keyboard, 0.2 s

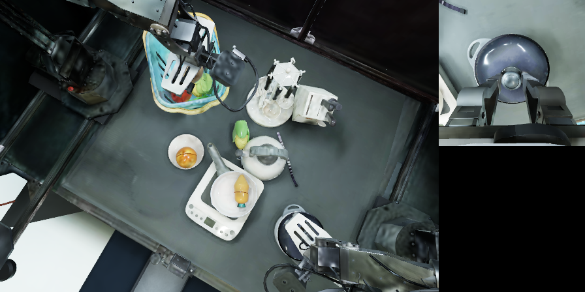R 206 622 -93, 0 100 0, 66 0 -75, 26. L -50 522 273, 15 99 8, 43 -14 89, 55. Camera 707, 1 98 20, 100 -1 0

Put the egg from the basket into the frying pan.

R> z24 L> d14 r1 s55 k2 q6 l1 x41
